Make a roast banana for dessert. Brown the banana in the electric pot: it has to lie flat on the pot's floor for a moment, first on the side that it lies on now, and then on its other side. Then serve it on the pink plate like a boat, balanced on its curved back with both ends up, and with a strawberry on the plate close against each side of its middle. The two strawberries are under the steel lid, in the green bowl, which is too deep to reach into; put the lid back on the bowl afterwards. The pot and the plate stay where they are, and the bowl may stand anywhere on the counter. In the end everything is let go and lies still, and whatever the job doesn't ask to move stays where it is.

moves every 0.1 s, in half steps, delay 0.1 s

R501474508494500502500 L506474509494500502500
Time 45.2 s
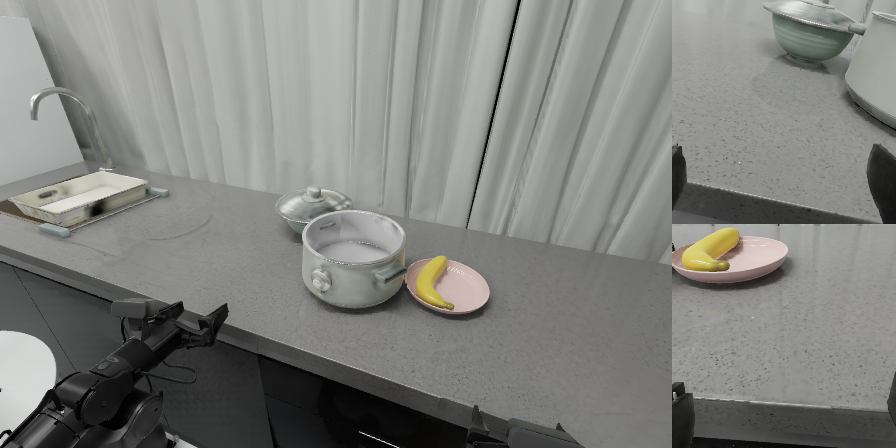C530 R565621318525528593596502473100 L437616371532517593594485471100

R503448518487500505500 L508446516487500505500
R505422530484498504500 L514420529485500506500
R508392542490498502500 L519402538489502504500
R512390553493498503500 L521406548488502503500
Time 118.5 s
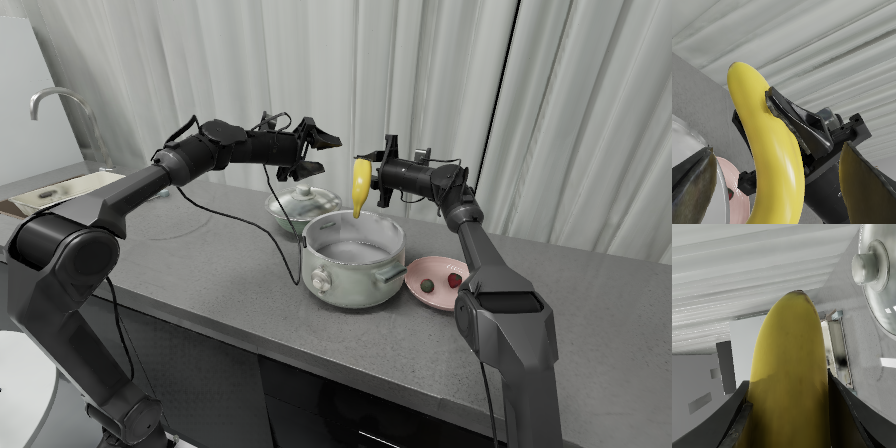C530 R515563427431506572492598483033 L500553413583523550543416467068

R497482497498492527500 L530512473480516487500
R497482497496492527500 L530510473480514487500
R495486498497492525500 L528510474480514487500
R495490498497492525500 L529512476480514487500
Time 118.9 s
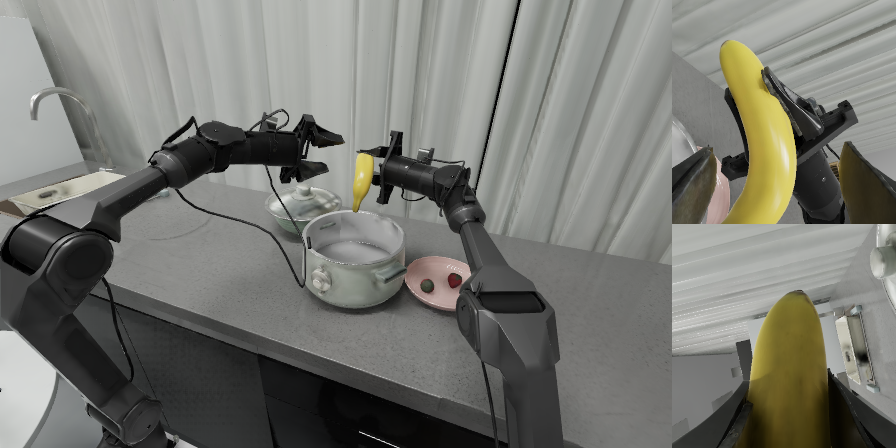C530 R516560427431501572484597484033 L502552410586520548538413468068

R495490498497490525500 L529512480480514488500
R495490498496490523500 L529512480480514488500
R494490496497490520500 L527514481480514488500
R492494497497490519500 L526516485481514490500
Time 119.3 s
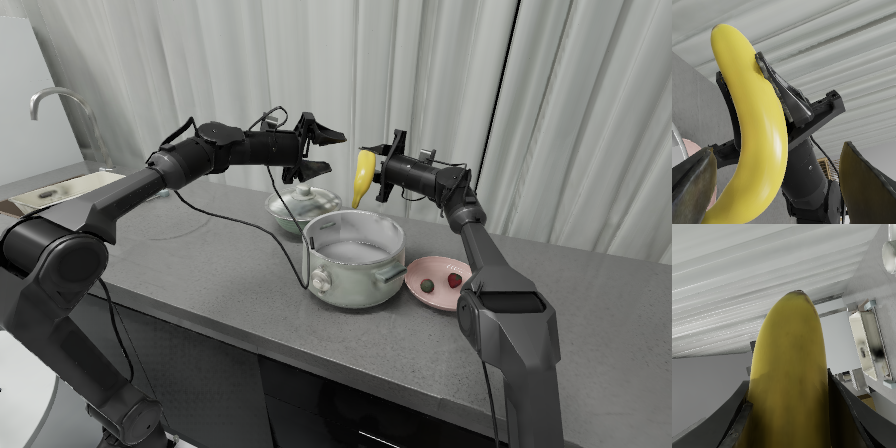C530 R517558428431497572478596483033 L503550407587517546534411470068

R491496495498490516500 L524520490484512493500
R490498496497492514500 L523520493485512495500
R490500497496492512500 L523522493485512495500
R490500496498492512500 L523520493485512495500
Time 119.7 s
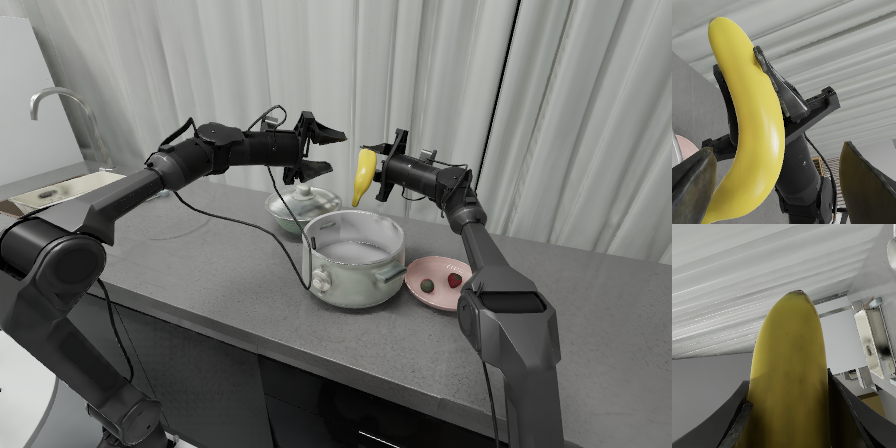C530 R517558428431495572475595483033 L503550406588516545532410471068

R490498496498492512500 L522522496485512495500
R491500495498492507500 L520522496486510497500
R491502495499494503500 L516520496489508500500
R494502496 L514518497492508501500
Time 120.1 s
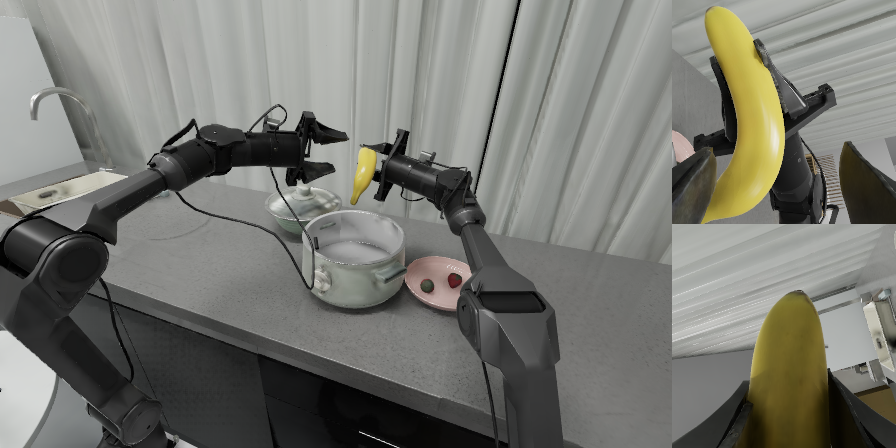C530 R516558428430493571471594481033 L504550406589515543529408473068

R497498497 L514518497492508501500
R497498497 L510514498494506500500
L506506498
L503500497
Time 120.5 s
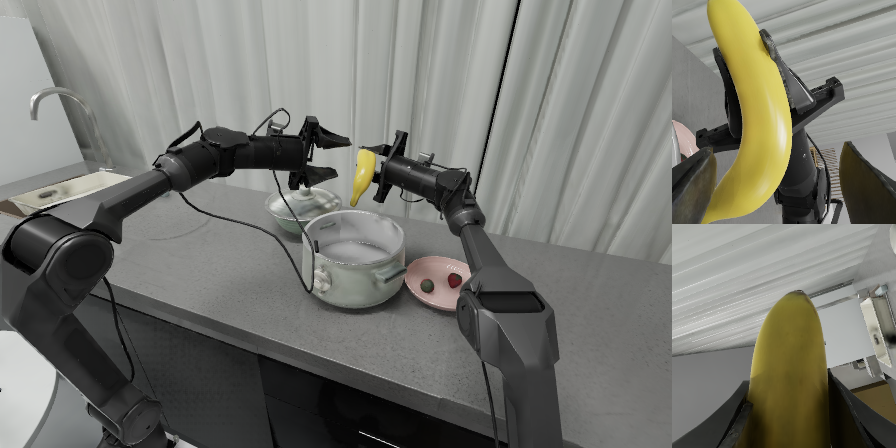C530 R516558427429493570471594481033 L505552406590517540529408475068

hold
hold
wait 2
L517508506497500499500
L536518514496502500500
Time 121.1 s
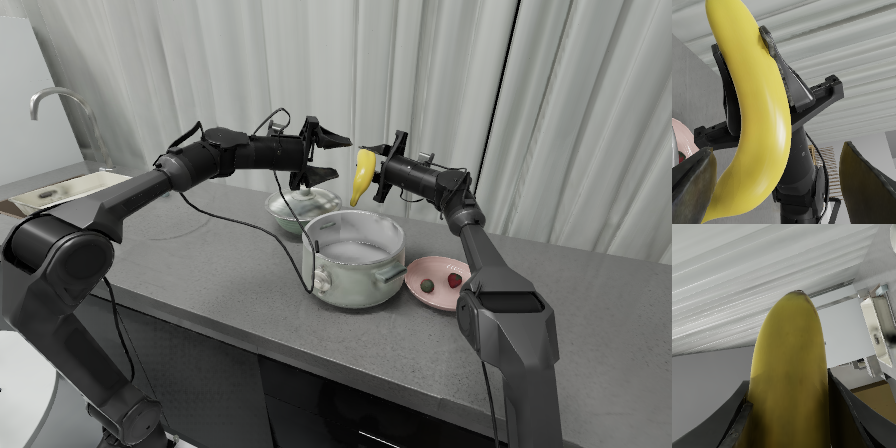C530 R516558427429493570471594481033 L506553406590517539529407475068

L547522520494500500500
L547520527495498498500
L541510527
L536502525
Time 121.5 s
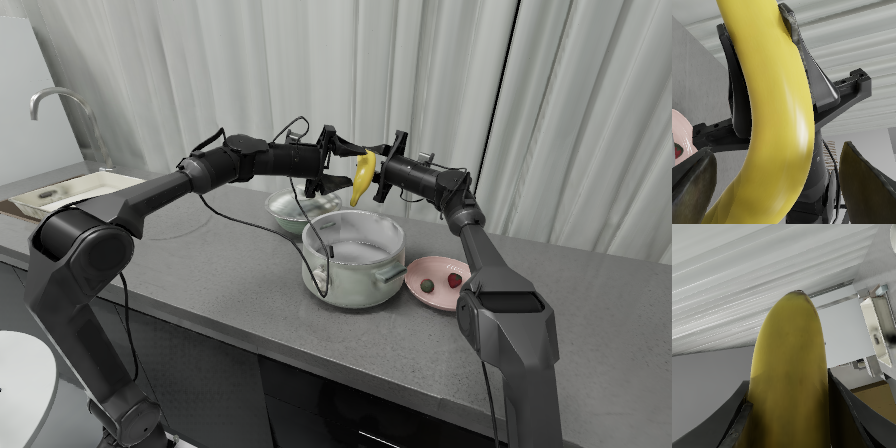C530 R516558427429493570472594481034 L514558408591520536529406479068

L532494522
L532490520506496498500
L518488512506496498500
L504486509506496500500
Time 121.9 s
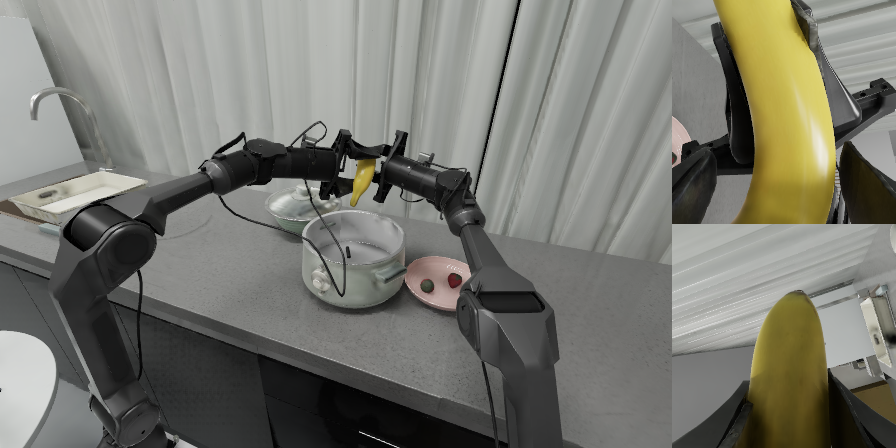C530 R516558427429493570472594481034 L521560410591520536528406480068

L495484504506496500494
L493480503506496500494
L493482503506496500488
L493482503506496500488
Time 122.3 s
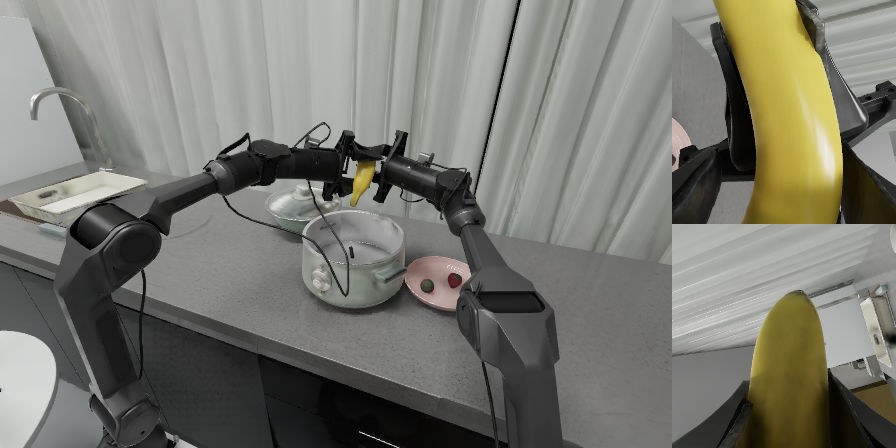C530 R516558427429493570472594481034 L522561411591520536528406481060

L492484501506496500488
L494486500504498499488
L495488498504498499488
L495492498502498499488
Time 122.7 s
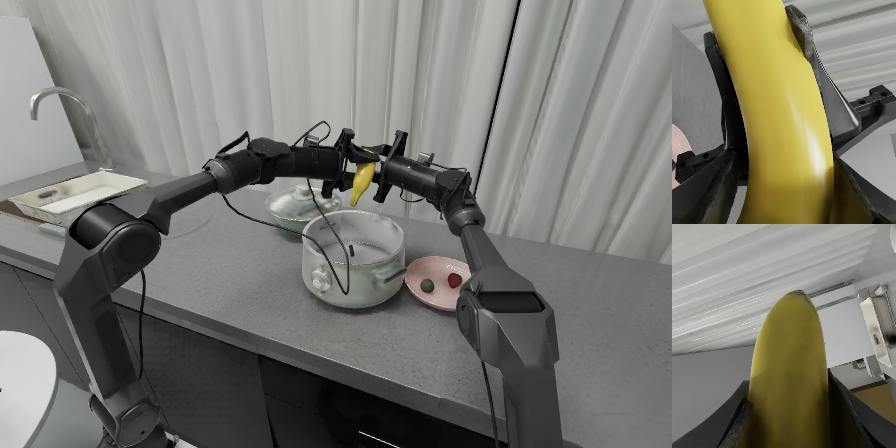C530 R516558427429493570472594481034 L521560412591519537529407479043

L497494499499498498488
R503500503 L498496501497498497488
R503500503 L498498501497500497488
R503500503 L498498501497500499494
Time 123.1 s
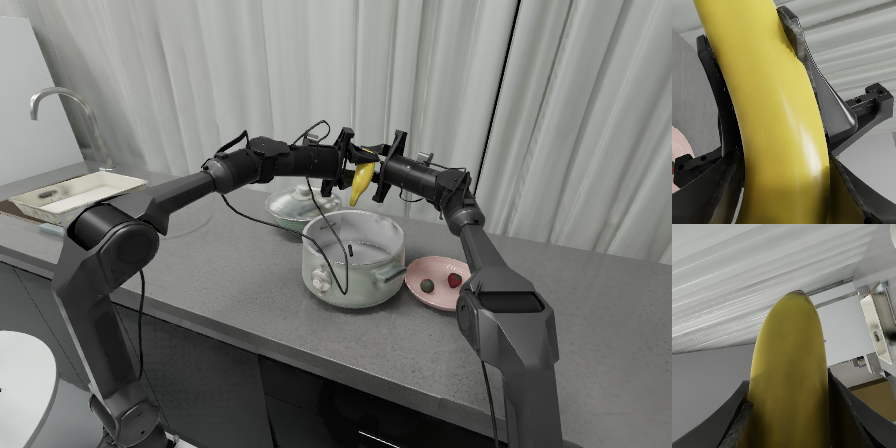C530 R515558427428493569471594480034 L521559411591519538529407477040

R503500503 L498498501497500499494
R505500502500502500531 L500498500497500499494
R505500502500502500531 L500500500497500499504
R503502503500502500519
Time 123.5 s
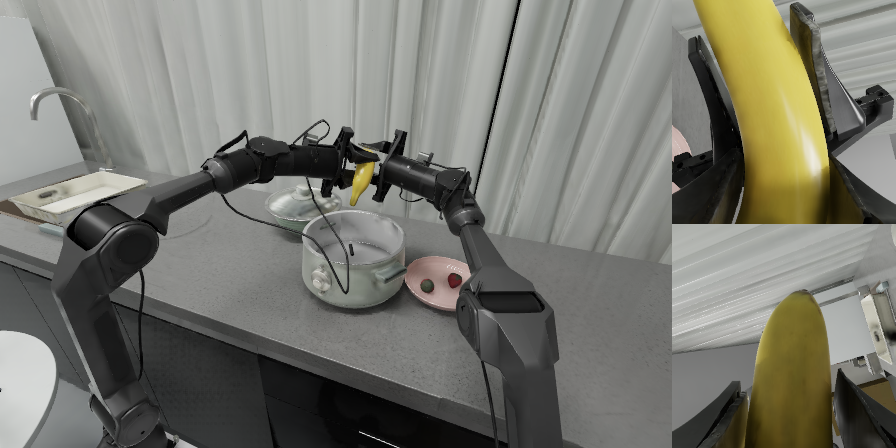C530 R515558427428492569471594481053 L521559411591519538528406480039

R503502501
R523506482
R541510462
R552512453505500491500 L499514498510504513500
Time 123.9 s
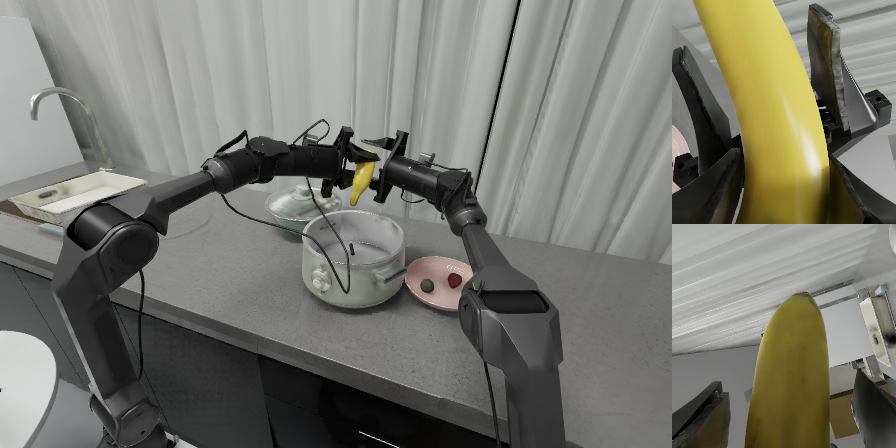C530 R517558426430493571472594481063 L521559411591519538528406480040

R553512449510500483500 L497528497516506528500
R536514456517498472500 L494540496518510540500
R519520462520496464500 L493550494518510545500
R512524470521494461500 L493558498516510545500
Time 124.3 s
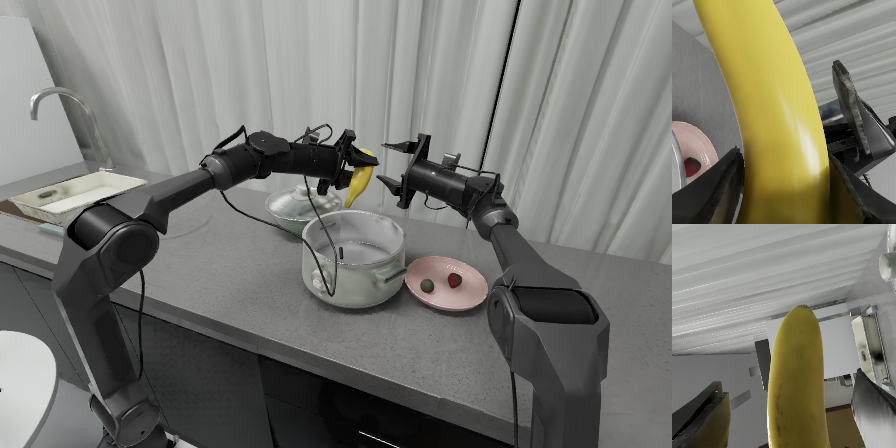C530 R527558419432495573481598489063 L520561410589528536539413470040

R510528472521494460500 L493562503516508545500
R512532471520496458500 L494560502516508545500
R515532473520496458500 L494558500516506545500
R515532473520496458500 L493554503516504545500
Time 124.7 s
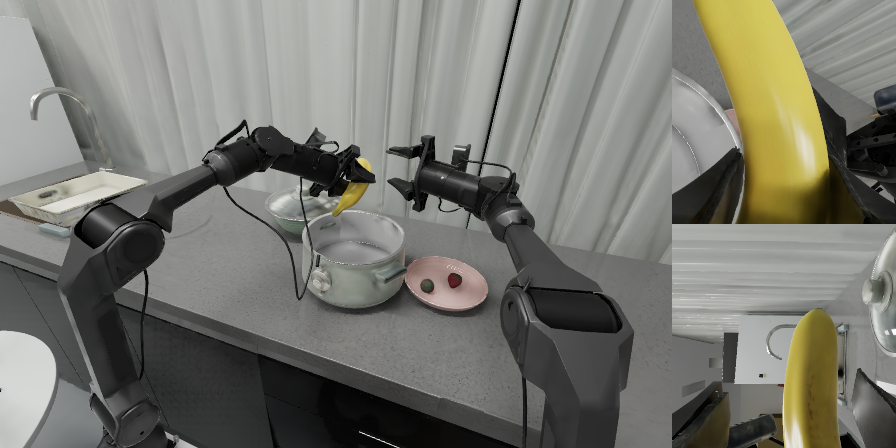C530 R531559415432500574504600504063 L518569409582545534557429459040

R513534473519494460500 L491552506518502545500
R513536473519494460500 L488550509518502546500
R513536473519494460500 L488550509518502546500
R507532480511494474500 L492536512513500532500
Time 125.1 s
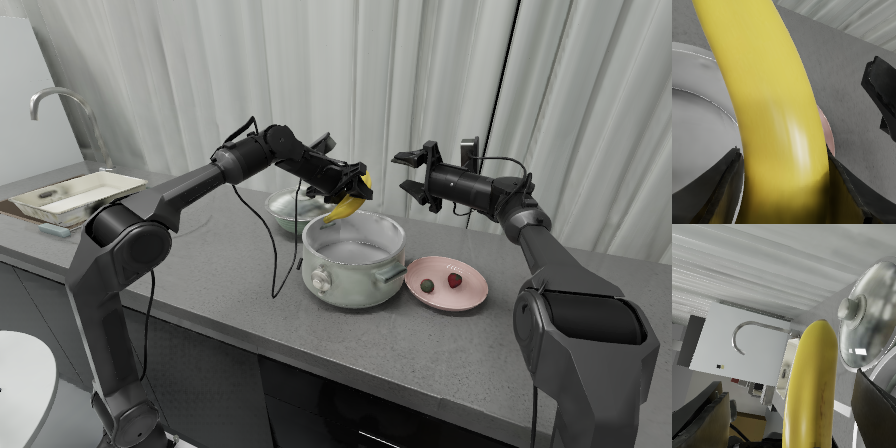C530 R535561411434506575528594517063 L516576408571562535570448451040

R506530483508494477500 L493532514514498529500
R504532483506492478500 L493530516516498528500
R506532483506492478500 L493528514516498528500
R502530488503492486500 L493522516513498521500
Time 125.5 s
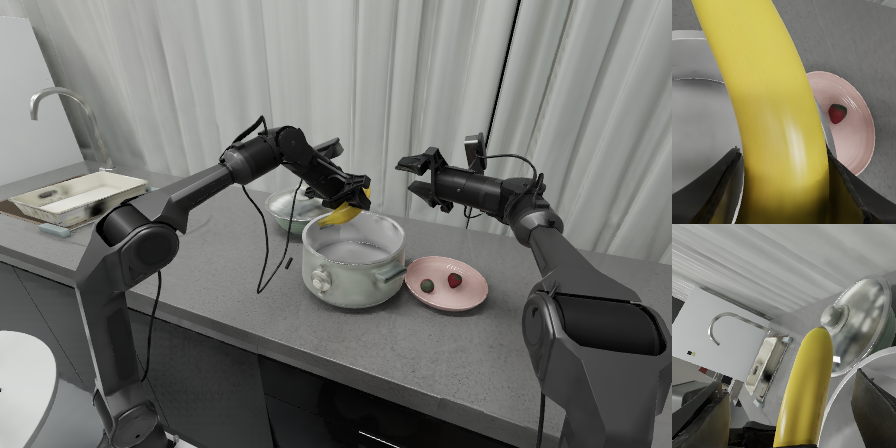C530 R537562407435509575543587526063 L515581407561570537576463447040

R500530489502494488500 L493520516512498519500
R502532488501494487500 L493518516513498521500
R504534488504494483500 L493520516514498525500
R506534489504494483500 L491522516517498526500
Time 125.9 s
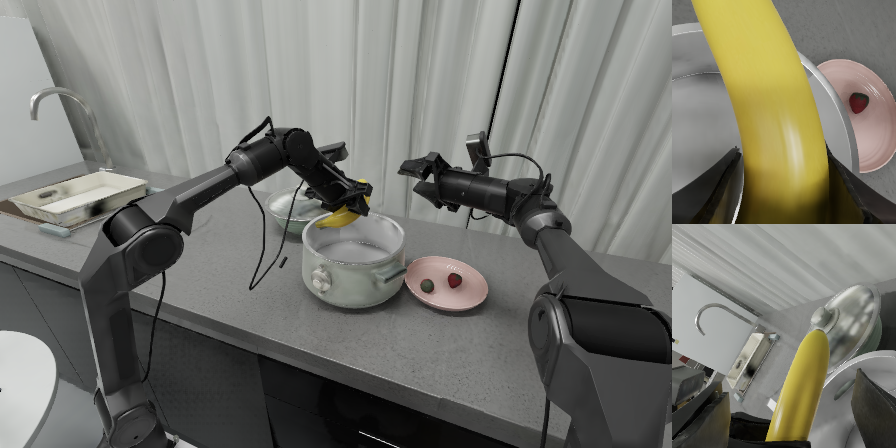C530 R539562405436512576551580531063 L514583407554575539578472444040

R502532493500494489500 L491518516514496518500
R499530496497492497500 L494512517511496513500
R496530500493492503500 L497508519509496507500
R494530500491492504500 L497508519507496508500
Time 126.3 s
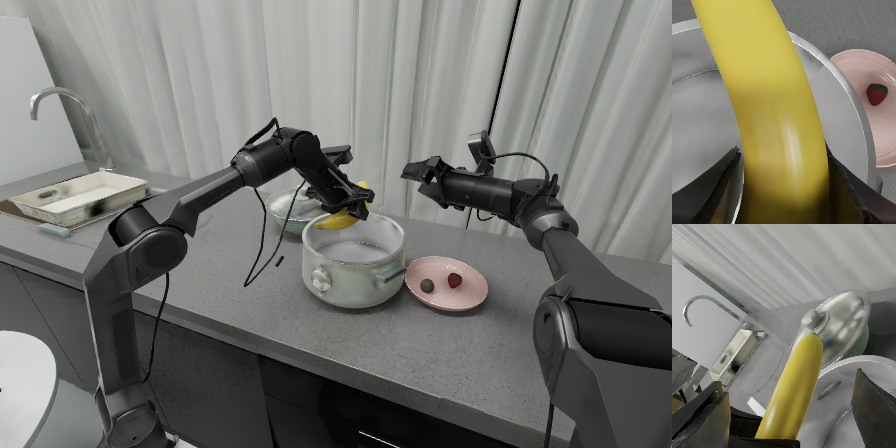C530 R540562404436513576557574535063 L514585406549577541580479443040

R494530502491494506500 L497508519509496505500
R494530502491494506500 L497506519509496505500
R495526504491496506500 L498504516506498504500
R498520505493496505500 L500504511
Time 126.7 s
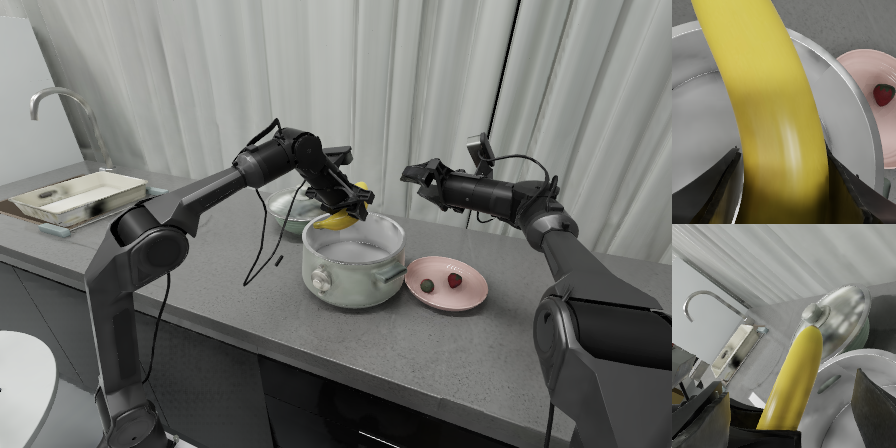C530 R540564403435514575557574535063 L513586407547578542581482444040

R500514504495498504500 L501500508
R499506503 L500496504
L501496502
hold
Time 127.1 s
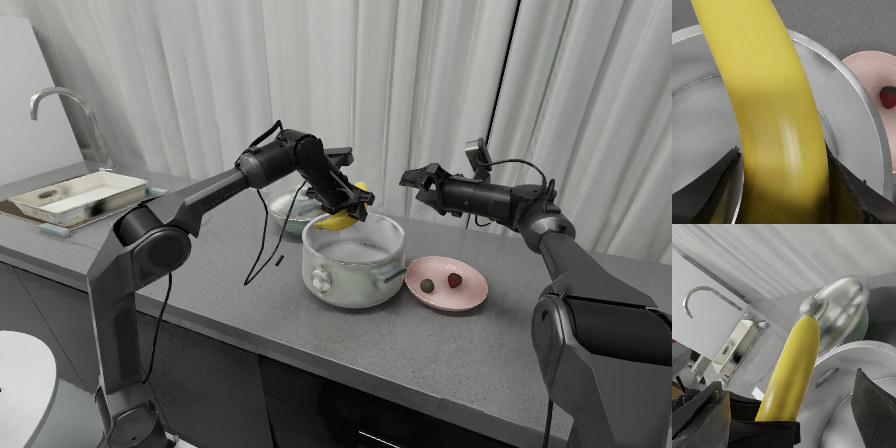C530 R539566404434515574555576534063 L513586408546577543581483444040

hold
hold
R507502491509500486500 L498526501497502503500
R514506481517500472500 L498554501495502509500
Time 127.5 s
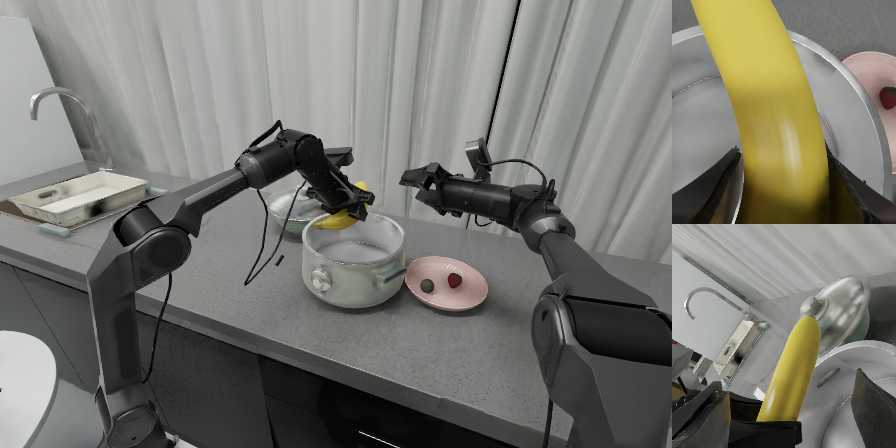C530 R540566404434515574555576534063 L513586408546577543581483444040

R521508472526500462500 L496578501492504512500
R522502468528498457500 L496586501490504513500
R520500464529498454500 L496588501490506513500
R520502464529496454500 L497590499488506513500
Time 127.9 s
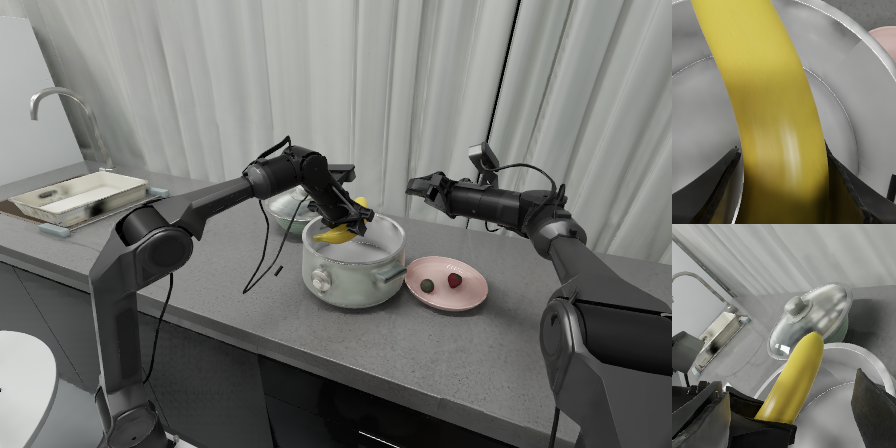C530 R543568401437518575567562542063 L513597408543581540581486443040

R520504464528496452500 L496590500487506511500
R521506466528496452500 L495590498487504511500
R521506466527498453500 L495578498488502509500
R521508466527498455500 L495568498490502508500
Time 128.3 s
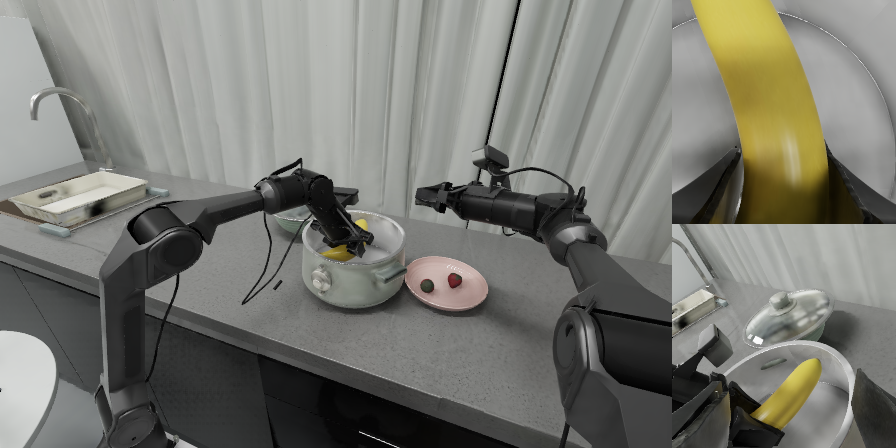C530 R547569395440521577578537551063 L513611409538586534580488440040

R522508468525498456500 L495554498493502505500
R522508468525498454500 L495546498
R513508480517498467500 L494530496
R512508480514496471500 L494518496
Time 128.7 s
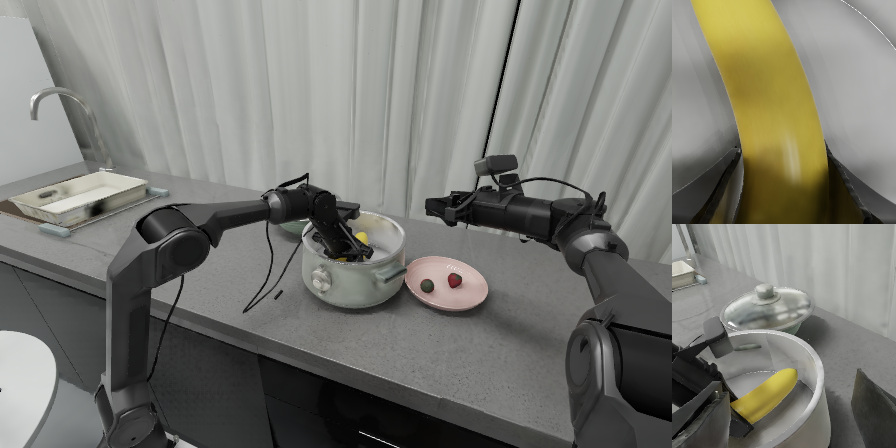C530 R551569390444523580583510555063 L513619409537587533579490439040

R512510482513496473500 L493510494
R514510481513498473500 L493508494494498500500
R510510487509498479500 L491508495494498500500
R508510488508498482500 L491508495494498500527
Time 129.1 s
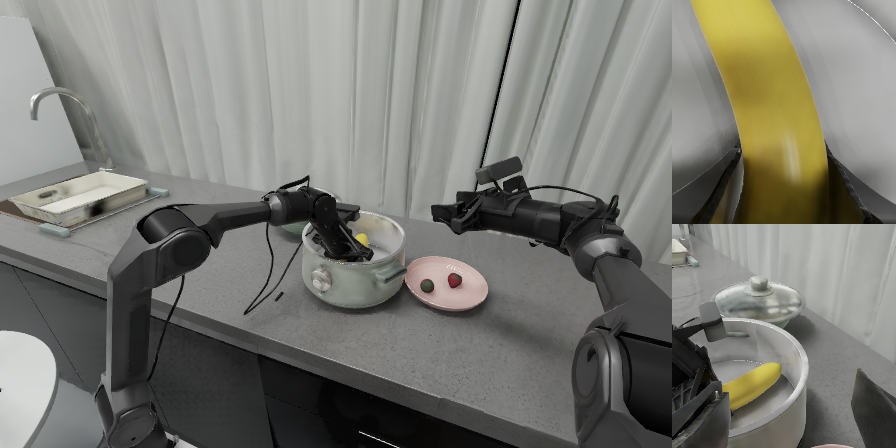C530 R553569387446524581582495557063 L513620409537587533579489440040

R508510488509498479500 L493506494496498501527
R509510486510498477500 L495504493496500501517
R511510485510498477500 L496502495
R509510490506500483500 L496502495
